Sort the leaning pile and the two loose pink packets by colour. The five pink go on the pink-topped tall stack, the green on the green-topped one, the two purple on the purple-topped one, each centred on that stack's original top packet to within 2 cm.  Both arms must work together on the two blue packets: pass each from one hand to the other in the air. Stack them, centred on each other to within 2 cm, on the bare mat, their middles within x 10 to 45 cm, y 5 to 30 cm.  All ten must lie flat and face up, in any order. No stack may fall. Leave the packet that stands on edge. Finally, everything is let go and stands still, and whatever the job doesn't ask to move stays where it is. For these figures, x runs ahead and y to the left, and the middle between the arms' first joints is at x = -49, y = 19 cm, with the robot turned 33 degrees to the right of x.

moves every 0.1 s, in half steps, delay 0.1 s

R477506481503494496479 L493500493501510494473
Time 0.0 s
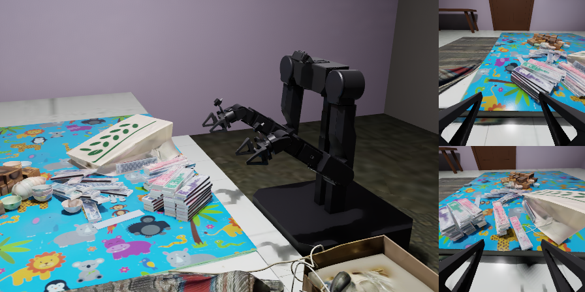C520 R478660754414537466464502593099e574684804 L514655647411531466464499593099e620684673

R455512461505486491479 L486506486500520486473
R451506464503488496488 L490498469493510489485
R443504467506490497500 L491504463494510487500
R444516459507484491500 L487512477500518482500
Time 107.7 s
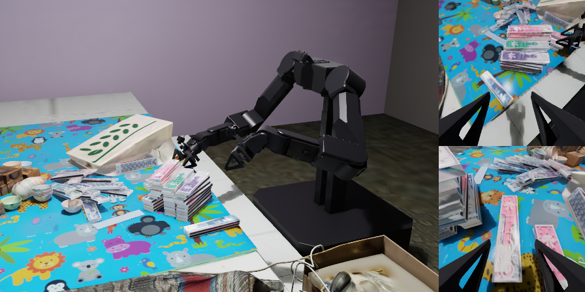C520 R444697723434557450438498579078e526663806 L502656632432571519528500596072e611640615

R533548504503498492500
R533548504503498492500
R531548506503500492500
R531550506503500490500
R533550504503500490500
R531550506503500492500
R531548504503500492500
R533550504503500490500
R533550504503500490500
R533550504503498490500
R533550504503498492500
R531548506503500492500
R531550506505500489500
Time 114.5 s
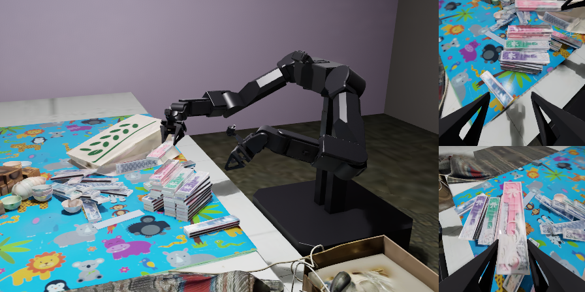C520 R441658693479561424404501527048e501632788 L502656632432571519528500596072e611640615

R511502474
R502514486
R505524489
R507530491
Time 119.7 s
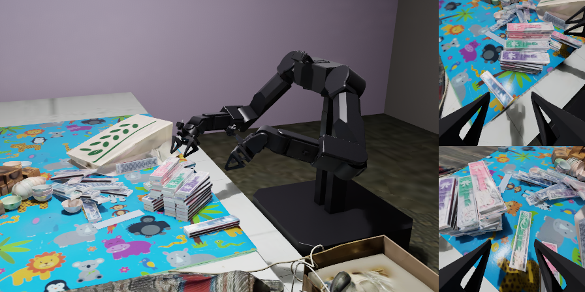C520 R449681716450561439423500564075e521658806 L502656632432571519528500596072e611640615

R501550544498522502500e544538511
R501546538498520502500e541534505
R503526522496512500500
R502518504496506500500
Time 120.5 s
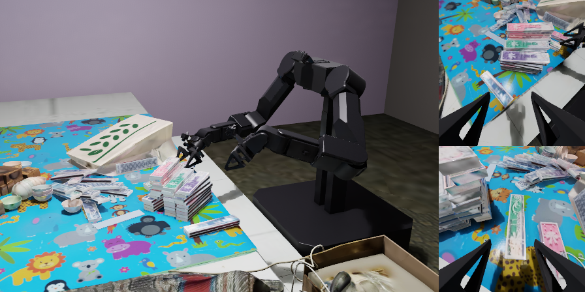C520 R450695723439560448434499575075e529665808 L502656632432571519528500596072e611640615

R495520509
R495518511500506500500
R495518511
R499520508
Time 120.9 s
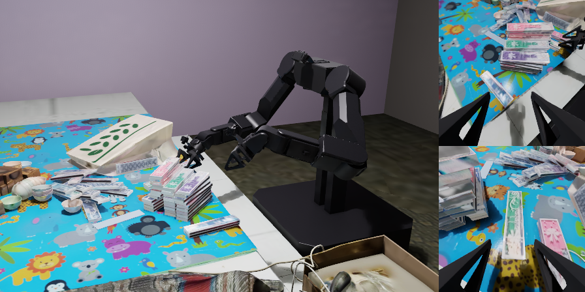C520 R450698724438559449435499576075e530666807 L502656632432571519528500596072e611640615

R497518508500504498500
R495512509
R497506506
R495502507
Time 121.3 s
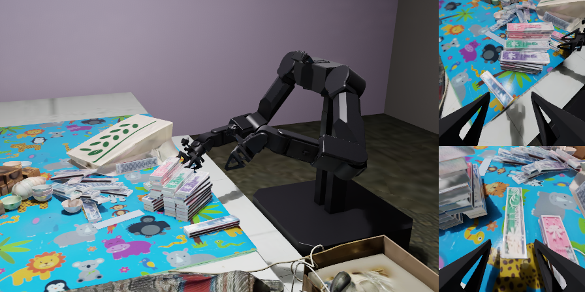C520 R450700724438560449436499577075e531667807 L502656632432571519528500596072e611640615

R495502507
R495502507
R495500507
R495502507
R495500507
R495500507
R495500507
R495500507
R495500507
R495500507
R497502504
hold
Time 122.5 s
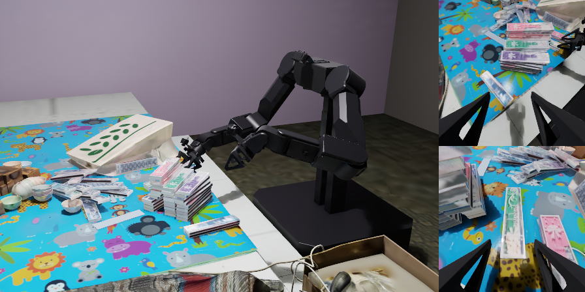C520 R450700725438560449436499577075e531667807 L502656632432571519528500596072e611640615

hold
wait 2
R498508500
R498516498
R500522498
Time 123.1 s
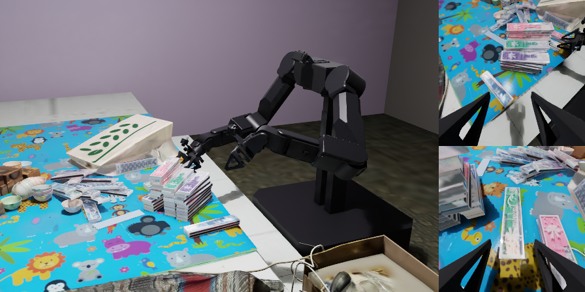C520 R449701725437560450437499578075e531667807 L502656632432571519528500596072e611640615

R503516494
R503514494
R503516494
R505518493
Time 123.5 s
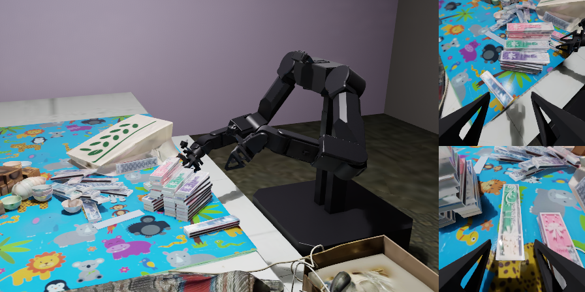C520 R448704725437559450437499578075e531667806 L502656632432571519528500596072e611640615

R505514493
R505510493
R505508493
R505504493
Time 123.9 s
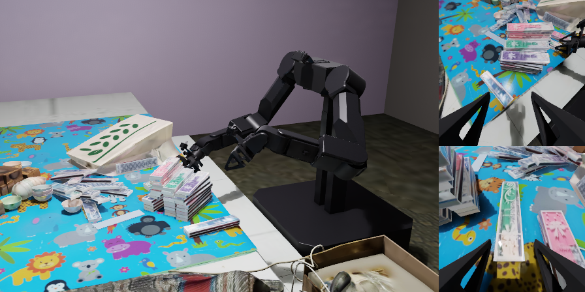C520 R448706726437560450438499578075e531667806 L502656632432571519528500596072e611640615

R507502491
R507502491
R507502491
R507502491
R507502491
R505502491
R505502493
R503502496
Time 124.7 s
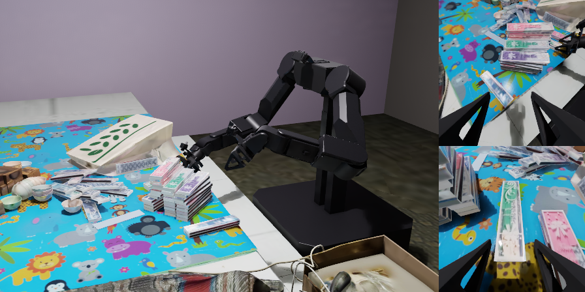C520 R448706725437560450437500578075e531667805 L502656632432571519528500596072e611640615

R504502498
hold
R504502498
R504502498
R504502498
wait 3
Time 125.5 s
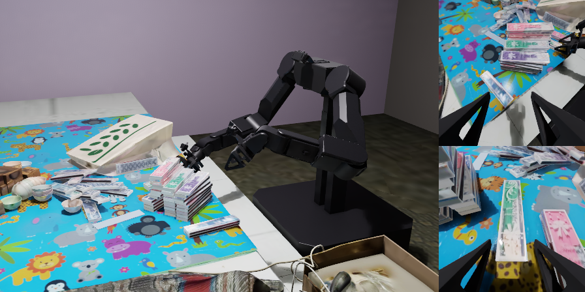C520 R449706725438560450437499578075e531667805 L502656632432571519528500596072e611640615

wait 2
R500498500500500500460
R500498500500500500460
R500498500500500500473
R498498500500500500488
